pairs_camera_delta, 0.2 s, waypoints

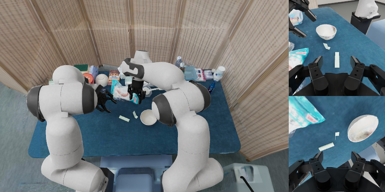R -62 28 1126, -15 88 44, 75 39 -53, 68. L -214 72 1122, 75 58 32, -40 78 -48, 66. Camera 1122, 1 -52 -85

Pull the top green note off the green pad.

R: position x=+1 y=+1 z=-2 rotation rx=-0.4 ry=+0.0 rz=+0.0 grip=+17 | L: position x=-1 y=-1 z=-1 rotation rx=-0.1 ry=+0.1 rz=+0.5 grip=+19
